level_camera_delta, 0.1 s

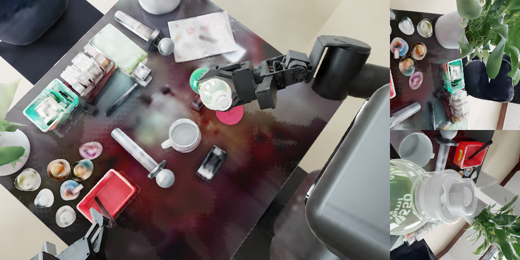R 32 658 219, -90 41 -14, -37 -57 73, 68. L -266 624 -82, -47 57 67, 80 -3 59, 107. Camera 870, 0 98 19, 100 0 0

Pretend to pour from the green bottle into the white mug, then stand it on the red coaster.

R526493502483502495459
